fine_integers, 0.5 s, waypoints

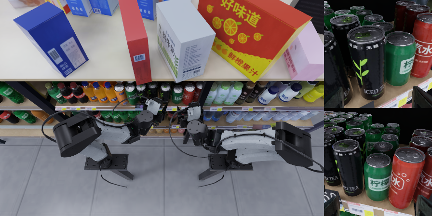R 224 -84 158, 95 23 -19, 24 -97 2, 75. L 265 42 126, 87 -43 -22, -45 -89 -2, 66. Camera -162 27 869, 47 1 -88, 0 -100 0
22405,-8423,15826,-23072,-2959,-19048,7455,26504,4191,12637,21961,-5417,17647,6649

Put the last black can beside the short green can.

22407,-8419,15837,-23069,-2967,-19055,7498,22234,7430,15504,23939,-2266,18584,7210
